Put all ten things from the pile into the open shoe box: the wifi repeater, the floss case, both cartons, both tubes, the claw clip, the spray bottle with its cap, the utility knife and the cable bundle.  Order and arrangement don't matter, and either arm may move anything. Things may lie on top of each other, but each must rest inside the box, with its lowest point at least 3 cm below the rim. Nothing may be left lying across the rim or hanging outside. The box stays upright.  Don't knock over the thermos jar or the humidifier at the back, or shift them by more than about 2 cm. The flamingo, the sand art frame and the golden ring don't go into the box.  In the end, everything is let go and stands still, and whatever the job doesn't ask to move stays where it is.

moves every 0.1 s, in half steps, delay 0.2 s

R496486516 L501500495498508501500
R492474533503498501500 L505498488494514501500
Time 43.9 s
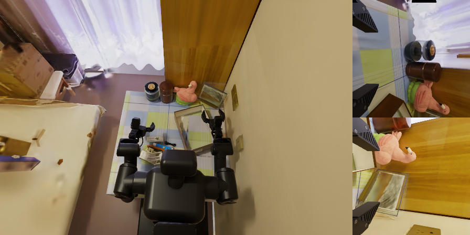C563 R572807424491526596600501509108e575803278 L452815402515561578598500481108e435806280

R482446557507498500500e531490561 L502496483490520503500
R479436570507498500500e540482576 L506490483490526503500
R476416581510494497500 L503490477488530507500
R473408583510494497500 L505492474486532508500
R472396582510496497500 L505492476487534510500
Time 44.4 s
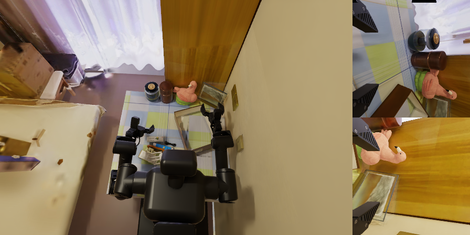C563 R569797436490523597599501510108e579800289 L455815397528567569593499463108e423803285

R472390579511496498500e519456596 L504494475485534514500
R473384572511496498500e523448593 L504492475484532516500e385408556
R477380567509498495500 L497490476485530518500e405406559
R474374562509498495500 L497488476486532520500e423408559
R472368558511496496500 L501488478489530520500
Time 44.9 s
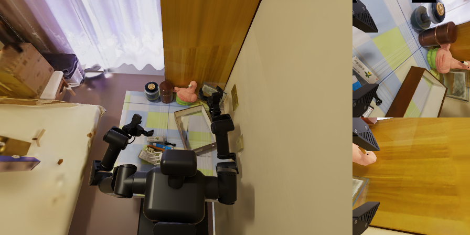C563 R563772455487516598599498513108e582791312 L458814389540578549577500436108e399788296

R474364550511496496500e508428577 L508490474487530522500
R474366543509498495500e510422573 L507490473488530523500
R480358537509500492500 L501488478492528526500
R479354531510498494500 L505488474491528528500
R478352522510500494500 L505486476492526530500
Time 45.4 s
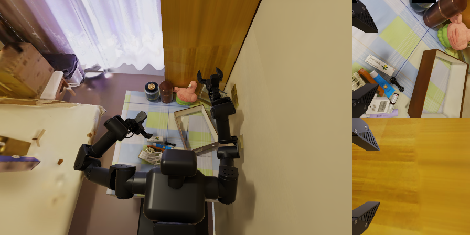C563 R557740468486509599599493515108e582774331 L459811382535589528556505417108e387765311

R480350517512500493500 L500486481496526533500
R479346508512500493500e500404544 L500484481498528532500
R485348502509502492500e503398537 L503486477498528529500
R491344493511504491500 L506488471499532522500
R490344487511502491500 L507490465497538515500
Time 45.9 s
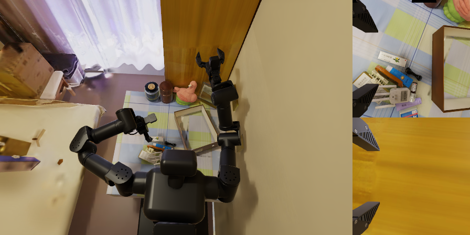C563 R553705472486502599598486514108e580753344 L461809375516597516532510406108e387742326

R489346477509504492500 L511496459497540506500
R492344470510504494500 L510500457494540501500
R491342461512504493500 L507504461490536494500
R497346455512506493500 L509506464489534490500
R496358449510506494500e498402489 L505506469488526488500
